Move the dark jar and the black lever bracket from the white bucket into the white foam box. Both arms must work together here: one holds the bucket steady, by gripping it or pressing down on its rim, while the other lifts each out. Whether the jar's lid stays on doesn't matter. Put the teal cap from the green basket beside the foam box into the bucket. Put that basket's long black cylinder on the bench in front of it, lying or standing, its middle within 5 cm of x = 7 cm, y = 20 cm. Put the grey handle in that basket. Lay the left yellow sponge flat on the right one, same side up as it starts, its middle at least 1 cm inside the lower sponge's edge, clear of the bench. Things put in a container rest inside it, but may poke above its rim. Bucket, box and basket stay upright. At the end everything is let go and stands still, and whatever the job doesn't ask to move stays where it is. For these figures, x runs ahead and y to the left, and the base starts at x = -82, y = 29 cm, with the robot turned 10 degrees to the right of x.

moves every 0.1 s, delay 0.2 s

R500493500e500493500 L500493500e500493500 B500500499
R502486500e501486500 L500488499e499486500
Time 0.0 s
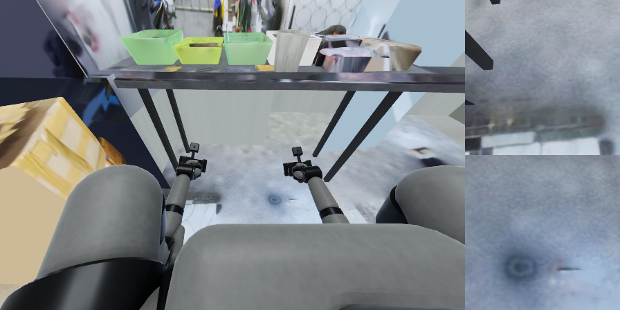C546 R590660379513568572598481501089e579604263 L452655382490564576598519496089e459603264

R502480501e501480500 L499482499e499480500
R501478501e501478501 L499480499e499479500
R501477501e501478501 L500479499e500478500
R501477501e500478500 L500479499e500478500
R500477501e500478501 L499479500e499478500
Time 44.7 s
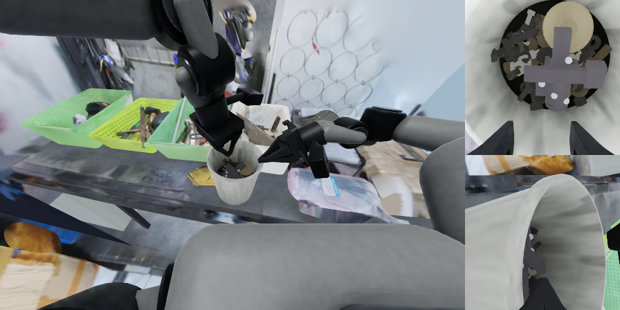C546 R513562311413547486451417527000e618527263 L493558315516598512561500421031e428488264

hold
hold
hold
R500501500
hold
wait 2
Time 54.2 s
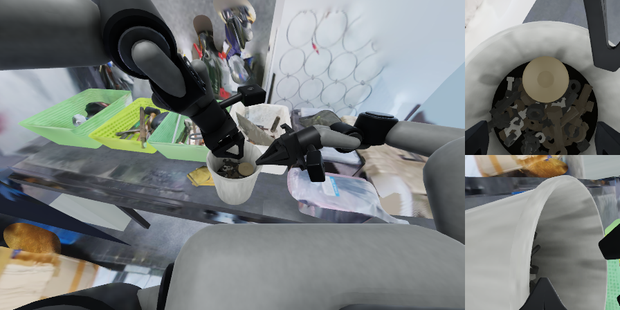C546 R511564310411544485454415526000e618529264 L500558317545588516534500406059e421492253

R503507500499500497500 L501495500
R503507499 L503496499
R503508500499500497500 L502498498
R503508500499500497500 L502498498
R503508500499501497500 L502498498
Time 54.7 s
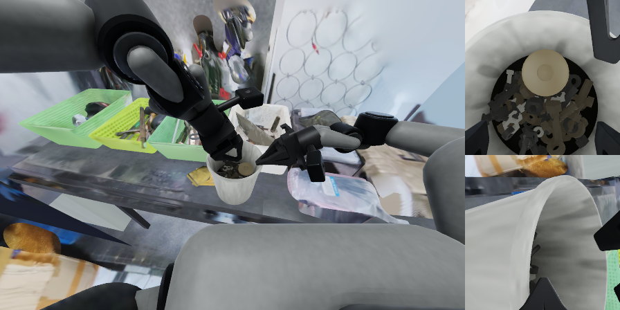C546 R511564310411544485454415526000e618529264 L499559316544588517536500407059e422491250

R504509501499501496500 L502498498
R503508500499500497500 L502498499
R503507499499500497500
R503508500499500497500
R503508500499500497500
R504508500499501496500
R504508500499501496500
R503507499499500497500
R503508499499500497500 L504513501
R503508499499500497500 L509526503500501499500
R503508500499500497500 L514539505499503499500
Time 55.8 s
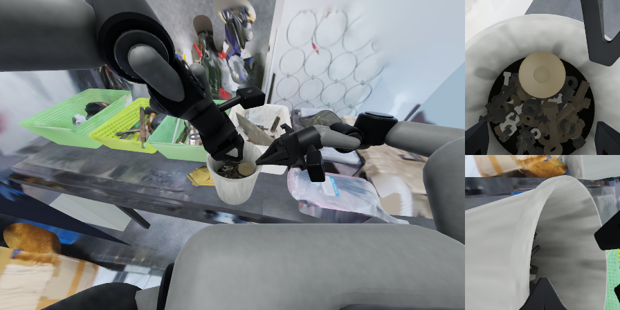C546 R511564310411544485454415526000e618530264 L500559316545588517535501406059e422491251

R503508500499500497500 L514545507500503500500
R503509500499501496500 L512535506
R504509500499501496500 L508524502
R503508499499500497500 L505516503e506501513
R503508499499500497500 L504514504e507499511
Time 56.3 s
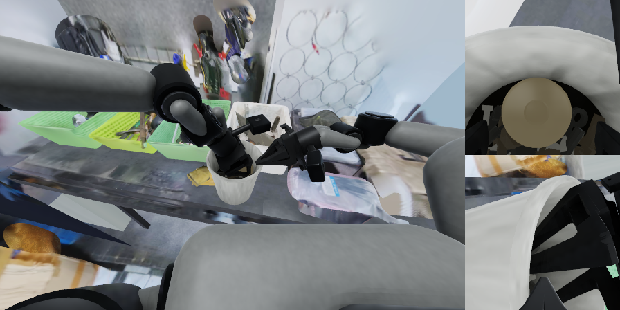C546 R511564310411544485454415526000e618530264 L506576318547587515532499405059e423495264

R503508499500500497500 L503511503
R503508500499500497500 L505506504
R503507500499500497500 L502505502
R503508500499501497500 L501503502
R504508501499501496500 L500502502500500500460
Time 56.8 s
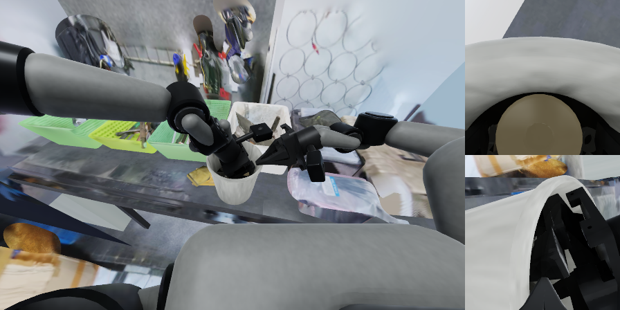C546 R511564310411544485454415526000e618530264 L508581319546587515532500405059e425496269

R503507500500500497500 L500502502500500500460
R503507499500500497500 L500501501501500500460
R503507500500500497500 L500501501501499500460e503497500
R503508500500500497500 L500501501500500500460
R503508500499500497500 L499502500500500501460
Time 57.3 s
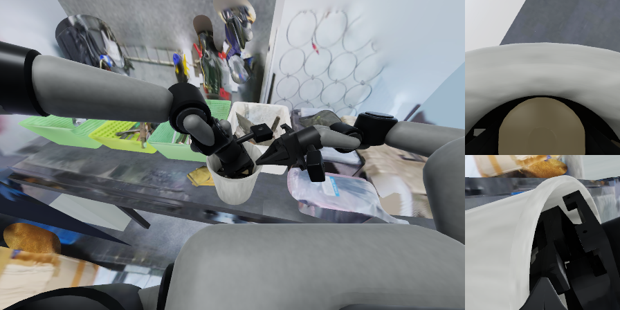C546 R511564310411544485454415526000e618530264 L508582319547587515532500405042e426496270

R503508500499501497500
R503508501500501496500
R503507500500500497500 L499502499
R503507499499500497500 L499502499
R503507499500500497500 L492488497
R503507500500500497500 L485476495
R503507500500500497500 L478461495
R503508500499501497500 L476455495
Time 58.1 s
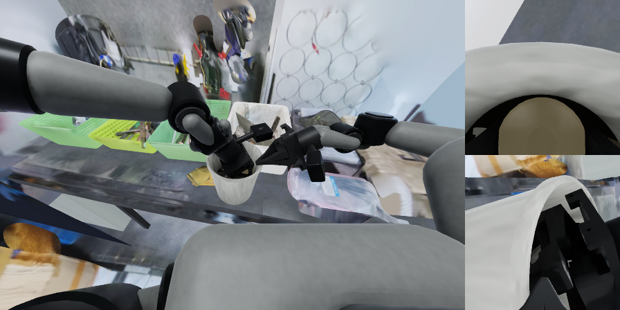C546 R511564310411544485454415526000e618530264 L507580318546587514531499405042e426494268

R503508500500501497500 L487450512503498500490
R503508500500500497500 L499451527502497500490
R503508500499500496500 L515459541501497500490
R503507500499500496500 L523469547500497501490
R503507499500500496500 L530482551499497501490
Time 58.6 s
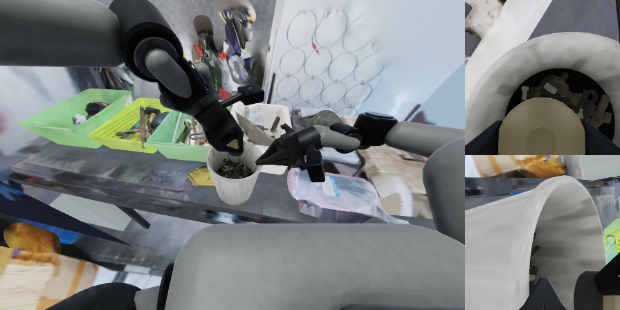C546 R511564310411543485454415526000e618530264 L500560322546587516534499406042e425489254

R503507499500500497500 L531492553499496500490
R503507499500500497500 L531503554499496500490
R503507500500500497500 L532507555499496501490
R503507500500500497500 L531517553500497501490e533524552
R503507500500500497500 L530526551501497501490e533530548
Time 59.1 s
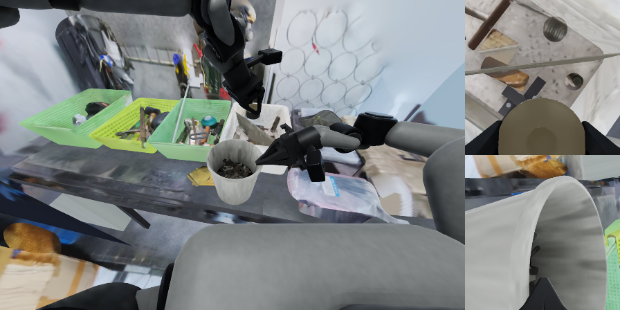C546 R511564310411544485454415526000e618530264 L515550352545587520542499409042e440489280

R503507500500501497500 L524543543499497500490
R503507500500501497500 L521550539499497501490
R503507500500500497500 L520553534
R503508500500500496500 L521554531501498500490
R503508500500500496500 L517548522
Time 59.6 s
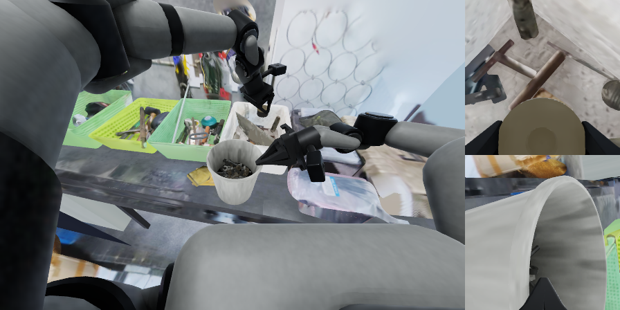C546 R511564310411543485454415526000e618530264 L527567377543588523548500412042e457503301

R503509500500500497500 L512542515
R503509499500500496500 L506530508e507524509
R503509500500500496500 L503524502e500520506
R503508499499500497500 L501517499
R503508499499500496500 L500512500
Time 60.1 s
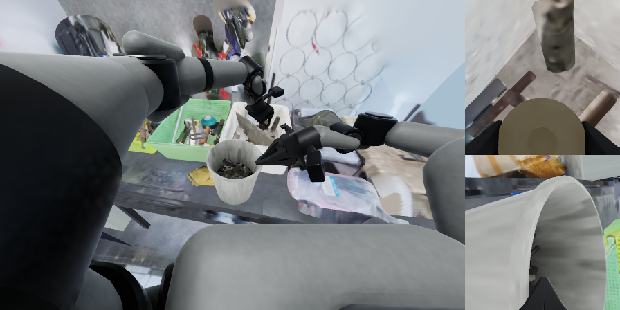C546 R511564310411543485454415526000e618530264 L532587386542587524549500413042e466516309

R503508500499500496500 L501505502
R503508499499500497500 L501502502
R504508500500500496500 L499500503501499500514
R503508500500500496500 L498500503501499500513
R503508500500500497500 L498500502501499501512
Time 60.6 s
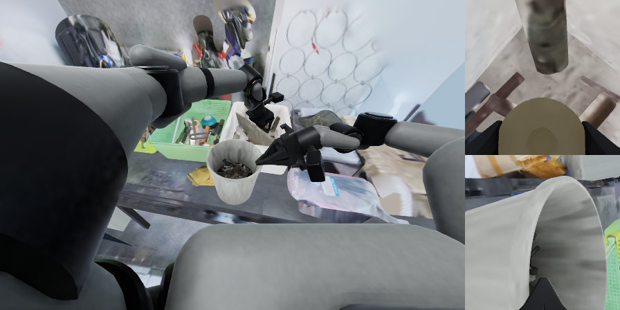C546 R511564310411543485454415526000e618530264 L534591385543587523549498413042e466520309

R503508500500500497500 L498500502
R504509500500501496500 L498500502
R504508500500501496500 L499500501
R503507500500500497500
R504508501500500497500 L498500502
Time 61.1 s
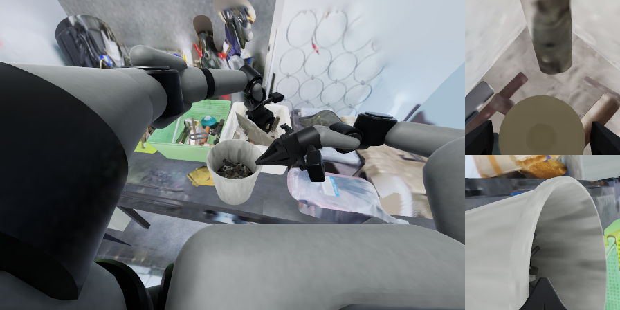C546 R511564310411543485454415526000e618530264 L533591385543587523549499413054e466520309

R503508500500500497500 L498500501
R503509501500501496500
R503508500500501496500 L499500501
R503507500500500497500 L498500502
R504508501500501496500 L498500502
R503507500500500497500
R503507500500500497500
R504494499500500497500 L499485501
R505481499500500496500 L499470501
R525474493500501497540 L499453501
R543474484501500498540 L500443500
R555482484500501497540 L480451501505509503500
R557486485501502497540 L464461501509519506500
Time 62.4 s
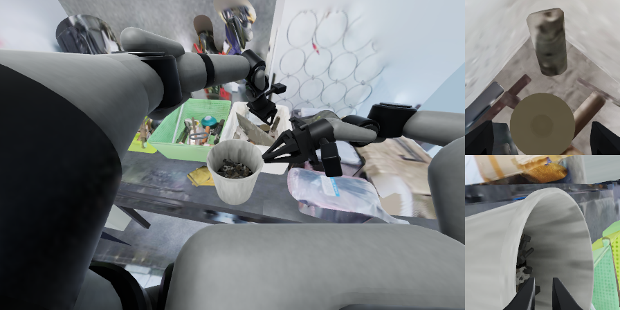C546 R517557307412544484453416527019e617519260 L533580385542588524550500413054e465514308

R547491488501502497537 L442474505514525510500
R535492490500501497522e490481477 L432481506517528512500e451484475
R522493494500501498507e495493485 L433487503516530512481e453491475
R514495497502500498500 L438491501515530512481
R506495498 L445498498515530513490
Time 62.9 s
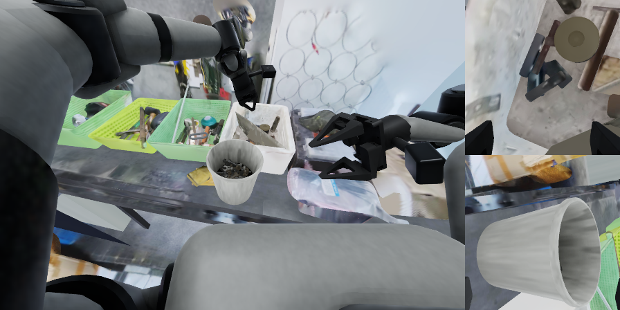C546 R539552300412545485453417529079e611497246 L516565386540588525515520403054e453503300

R504498499 L452500496515531513500
R502498500 L460501495514532513500
R501498500 L462504495513531513500
R501498500 L465509495512530513500
L472511494513530513500
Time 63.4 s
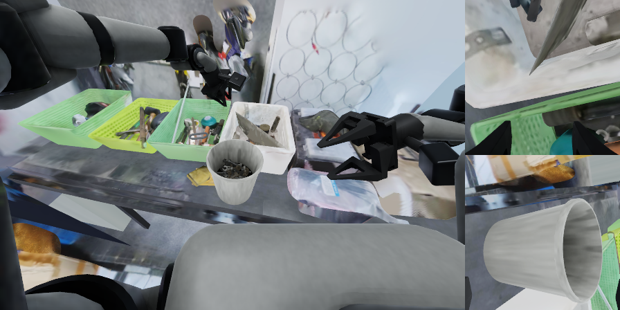C546 R542551299413546485452417528079e611496244 L493562385537589528453544423033e438501291

L482517494513531512500e492513503
L486526492512532512500e493516506
Re501503496 L490537491510529511500
Re502504497 L494540490508526511500
R498497501 L500531491506520508500
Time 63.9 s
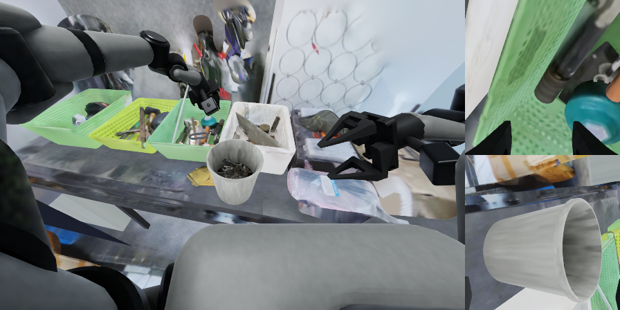C546 R543551299412546485452417528079e610496243 L479571382531590531410538479033e435506292

R498497501 L505520493505516505500
L504512496504511503500
L502509496502507502500
L501506497501504501500
L501503498
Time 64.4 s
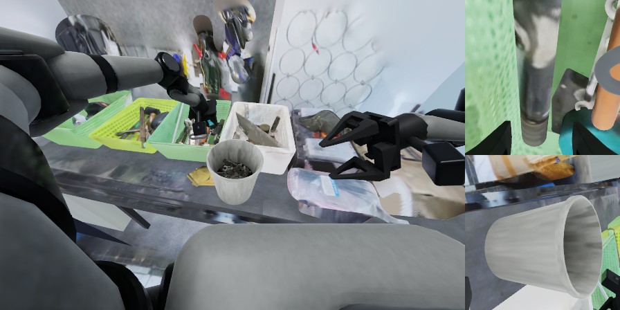C546 R543551299412546486452417528079e611497242 L477584380528591531404526509033e433512293

L501501498
L501501498
hold
hold
hold
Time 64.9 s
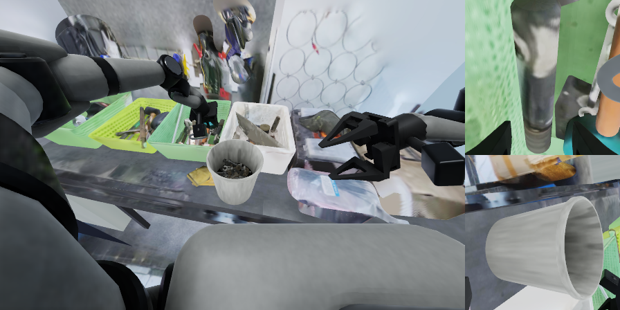C546 R543551299413547486451417528079e611497243 L478585379528591531404526511033e433512294

L504510496
L506521494500501500500
L506523497
L503522500
L503516504
L504514504
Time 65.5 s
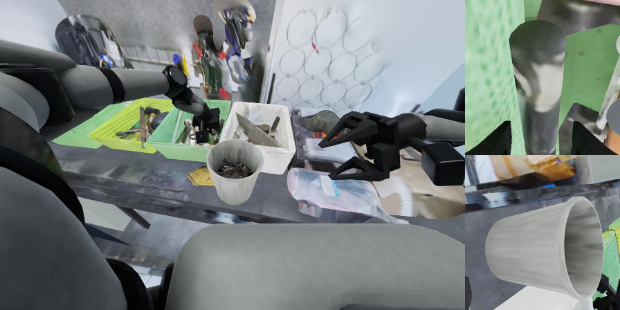C546 R543551299413547486451417528079e611497243 L480592378528591531404526512033e433515294

L502511504
L502509503
L502506502
L502504502
L502503501500501499466
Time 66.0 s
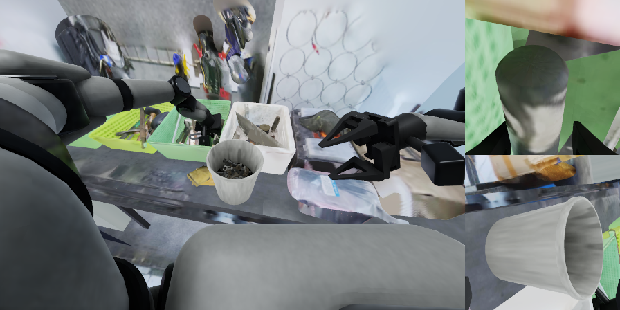C546 R543551299413547486451417528079e611497243 L481597379528591531404525512034e434518296

L502503500500501499466
L499503500499500501477
L499502500499499501477
L499502500500499500477
hold
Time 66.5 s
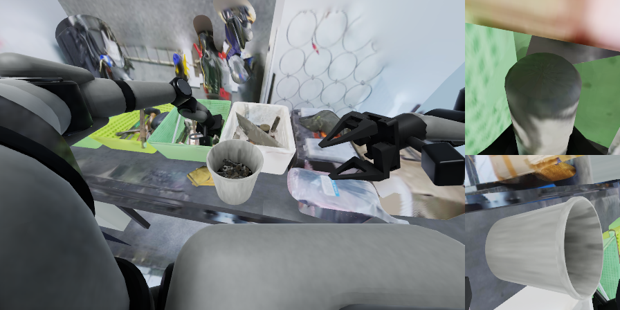C546 R543551299413547486451417528079e611497243 L482598380529591531404526513024e434519297

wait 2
L499488499
L498474497
L493457492499498501490
L490442493500496501490
L482436486498486502490
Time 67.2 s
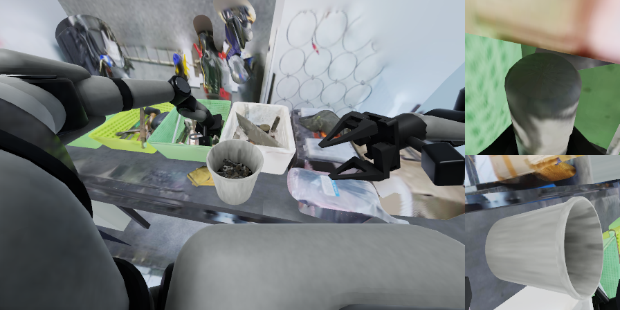C546 R543551299413547486451417528079e611497243 L481595377529591529404526512024e433516294

L475439475495478504490
L468445467494472505490
L464450465495468506490
L463463462497466507490
L464474459498465507490
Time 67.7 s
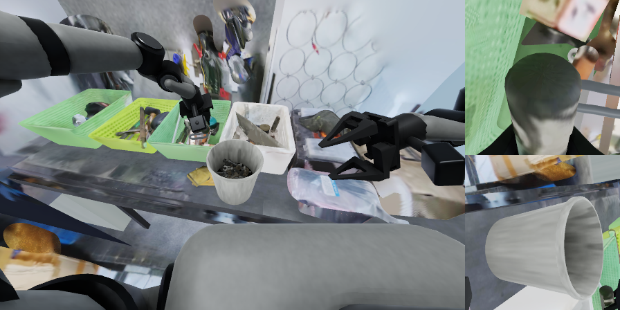C546 R543551299413547486451417528079e611497243 L473574365516595525404521482024e429500281

L464484457499465507490
L462489456500465508490e490494448
L463495457503465508490e491499452
L465502456504464508490
L471516464504471507490
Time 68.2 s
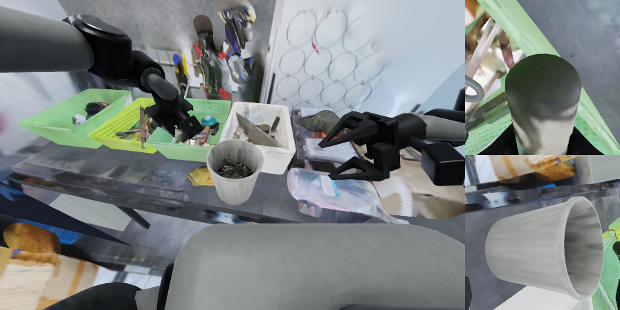C546 R543551299413547486451417528079e611497243 L454566343487597520431505427024e424491255

L478525475504479506490
L489534491504491503490
L497540501503499501490
L500542503
L500539502
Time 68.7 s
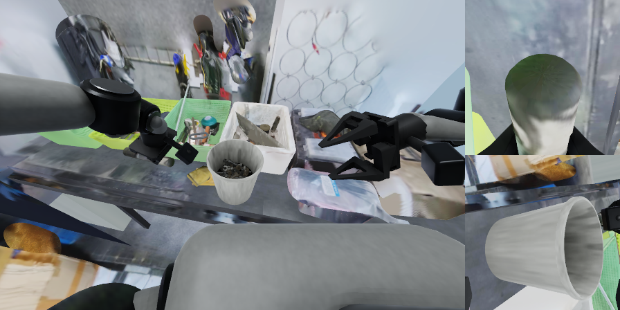C546 R543551299413547486451417528079e611497243 L442580326469594514469505405024e422493246

L498529504
L498520505
L498512505
L497507505
L497502505
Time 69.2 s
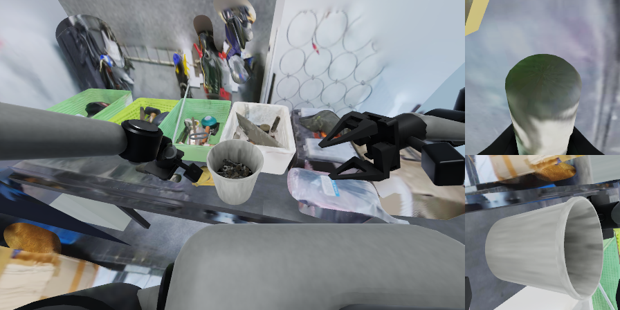C546 R543551299413547486451417528079e611497243 L442597325470594513469504405024e421497257

L497499505
L498499505
L498499505
L498500504
L498500504
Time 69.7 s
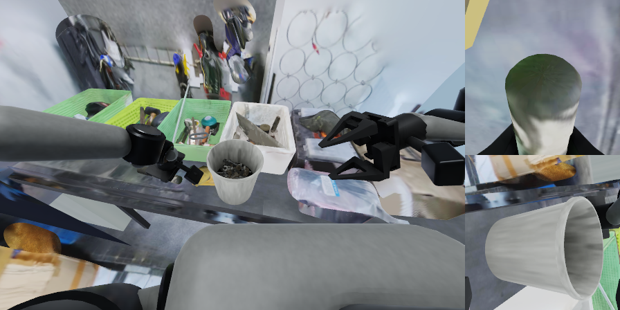C546 R543551299413547486451417528079e611497243 L442600326470594514469504405024e421498259

L498500503501500500517
L499499503500500500517
L499499502500500500515
L499498502e497503499
L499498502
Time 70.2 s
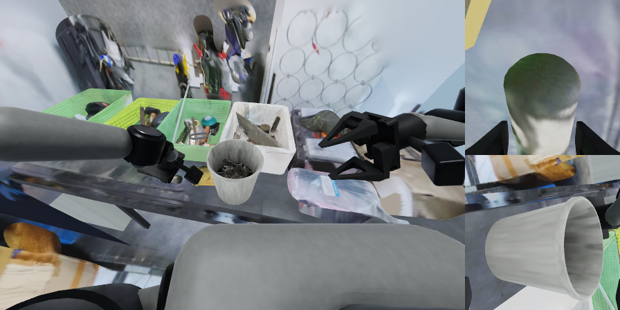C546 R543551299413547486451417528079e611497243 L442600326469594515469505405038e421498260

hold
L499499499
L499499499
hold
hold
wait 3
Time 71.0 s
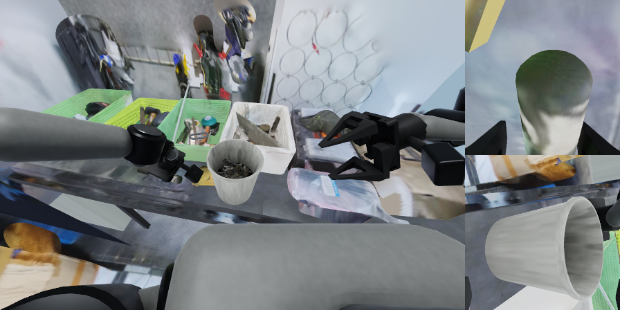C546 R543551299413547486451417528079e611497243 L442600327469594515469505405039e420498259

hold
L500485500
L500471500
L500454503
L500446504
L505444508501508500500
L509445513501517500500
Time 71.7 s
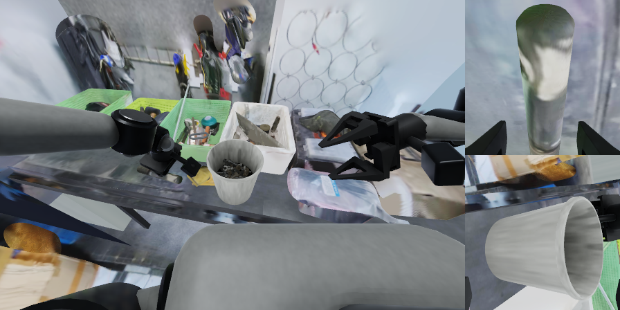C546 R543551299413547486451417528079e611497243 L441588326469594514469504405039e421495253

L514457530501526500540
L516468546501530500540
L520486556501529501534
L525500559501526502515
L525509561500523502506
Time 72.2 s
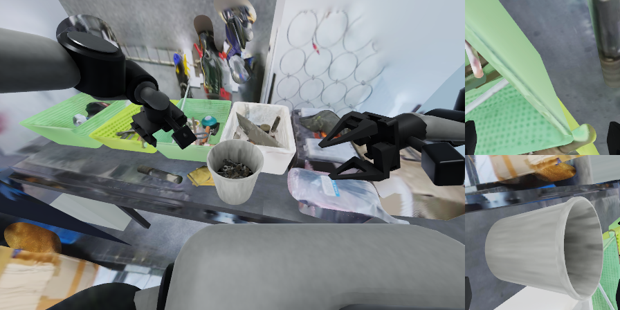C546 R543551299413547486451417528079e611497243 L448566341476594526435504424077e422492250

L525510562500521501500e511517561
L523515561500518501500e513523559
L522523558500516501500
L523529556500515501500
L525530556500514501500
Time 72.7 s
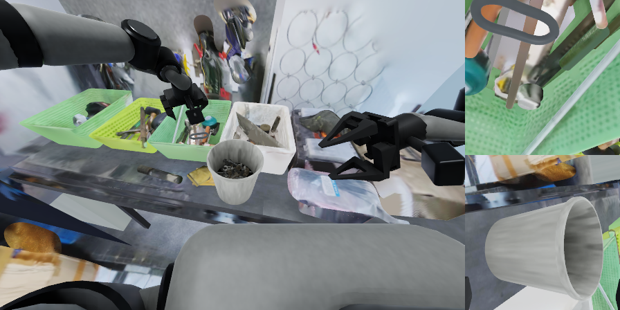C546 R543551299413547486451417528079e611497243 L457568373483592537412503453087e429498277

L524525550500512501500
L523525543500511500500
L519521532499509500500
L517517523499507499500
L515510515500505499500
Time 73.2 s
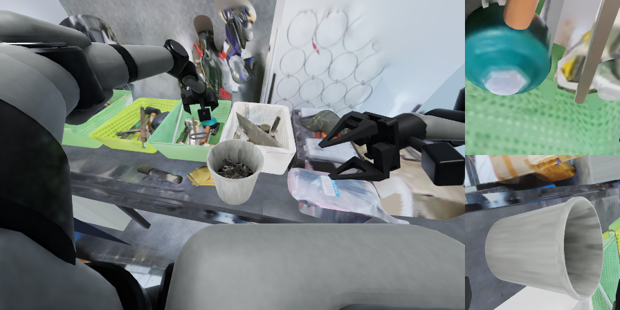C546 R543551299413547486451417528079e611497243 L464579399487590541404499472087e443512300

L511507510500503499500
L508504505
L505502502
L505501501
L504500500
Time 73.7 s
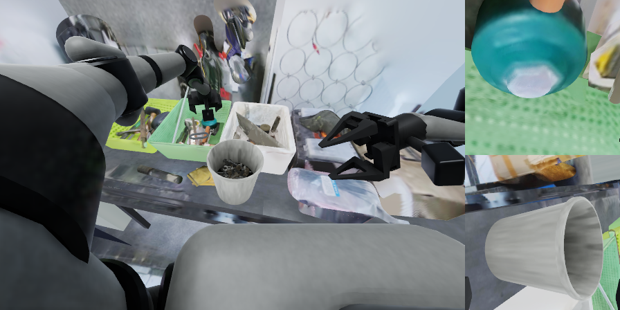C546 R543551299413547486451417528079e611497243 L467583406488590541403498477087e452517306

L504500500
L504500500
L504500499
L504500499
L503500500
L504500500
L504500499
L504500499
L503500500
L504499500
L504500500
L503500500
L503500499
L503500499
L504500500
L505500500
L503500499
L503500500
L504500500
L503500499
L504500499
L503500500
L504499500
L504512498
L505525495
L505532496
L501531497
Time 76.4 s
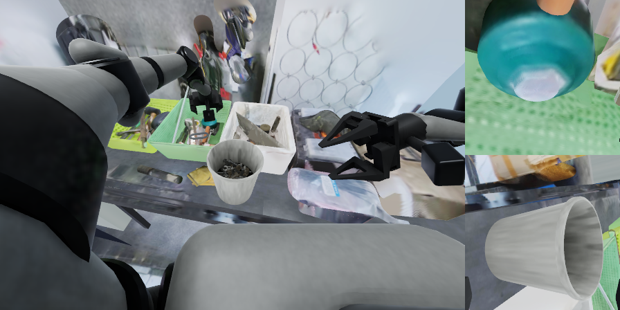C546 R543551299413547486451417528079e611497243 L468585406489590542403498478087e452518307

L501520500
L502514500
L502506501
L503503501
L503502502500501499460
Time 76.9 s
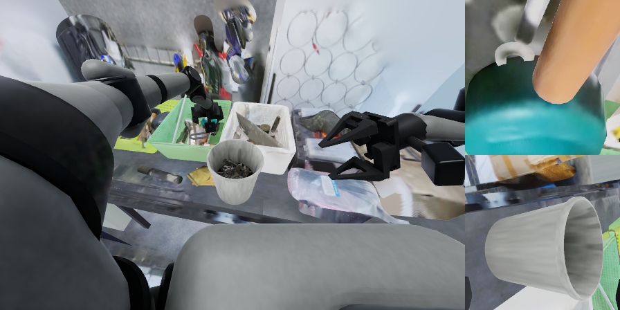C546 R543551299413547486451417528079e611497243 L468596404489591541403499477087e451523307

L503502501500501499460
L503502499500501499460
L503501499500500498460
L505500500500500498460
L503500500500500498460
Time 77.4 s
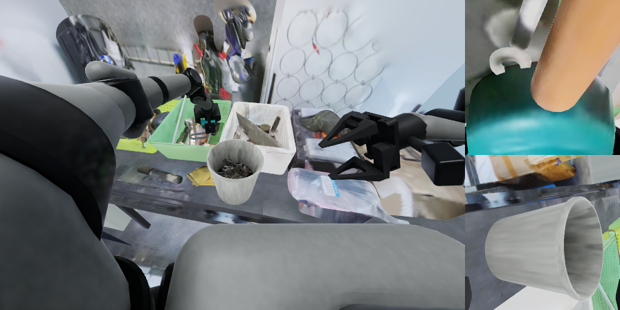C546 R543551299413547486451417528079e611497243 L468598405489590542402498478065e451524307

L503500500
L503500500
L503500500
L503500500
L503500500
L503500500
L503500500
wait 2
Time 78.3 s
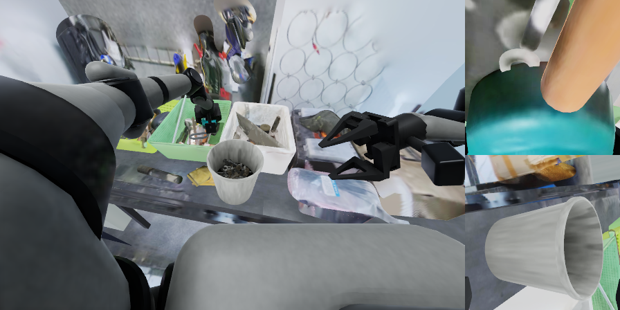C546 R543551299413547486451417528079e611497243 L469597405490590542402499479065e451524307

hold
L499487499
L500474498
L501458484499500501490
L501445472
L499441464500500502490
L494442461
L495445458500499503490
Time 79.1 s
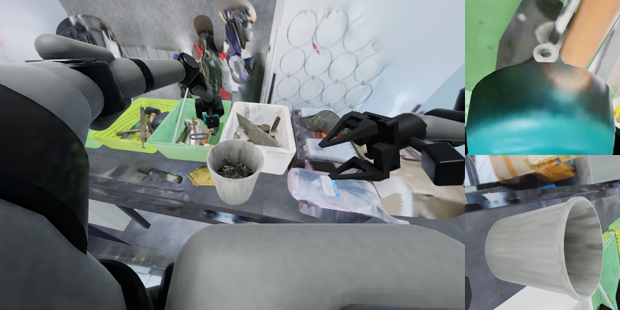C546 R543551299413547486451417528079e611497243 L473585395494592538402502479065e444514301

L499446456500499502490
L501449453500499502490
L502454450499499502490
L505463446498500502490
L507470444498500501490
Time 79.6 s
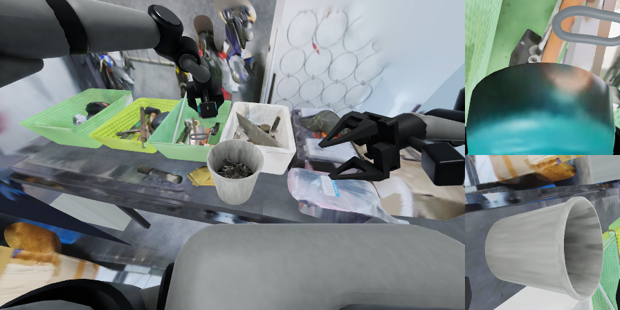C546 R543551299413547486451417528079e611497243 L475562371494594534402501479065e433497282

L510479441498499501490e486486457
L512484440498499501490e487490459
L518490440496500501490
L522491443496499501490
L530505451495499501490
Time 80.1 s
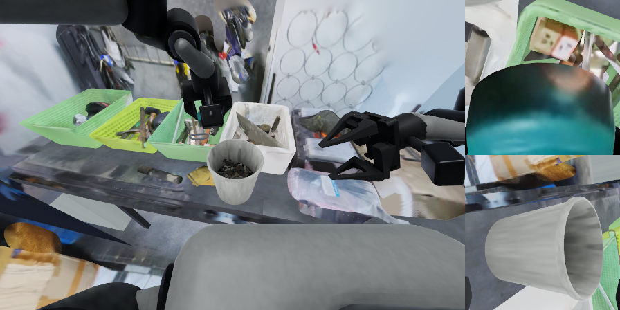C546 R543551299413547486451417528079e611497243 L481553343495596528402501479065e427489264

L536518459494500501490
L527533474495501501490
L519543483497502502490
L508544495
L503540498
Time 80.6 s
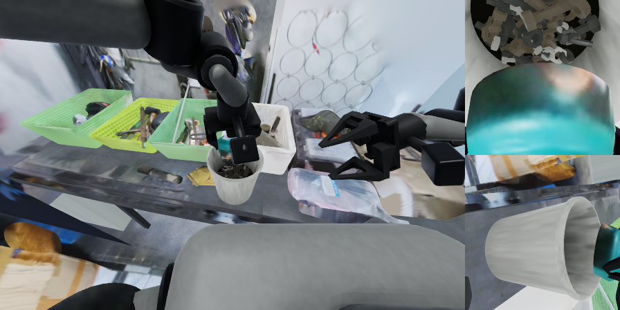C546 R543551299413547486451417528079e611497243 L496559320496598518403500478065e429486259

L501530499
L501523499
L501514500
L500510499
L500504501
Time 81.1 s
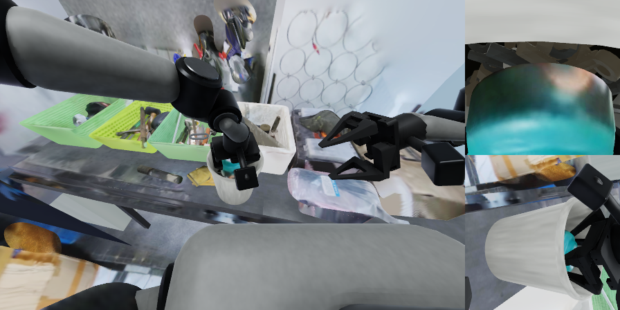C546 R543551299413547486451417528079e611497243 L498578319495598517403499477065e430490268

L500502500
L501499501501501501514
L500499501501501501508
L500498500501501501507
L500498500
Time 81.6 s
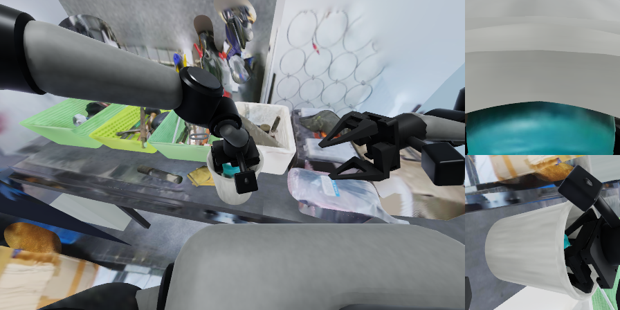C546 R543551299413547486451417528079e611497243 L498581319495599516403499477069e430490270

hold
hold
hold
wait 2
L499486501
L500473500
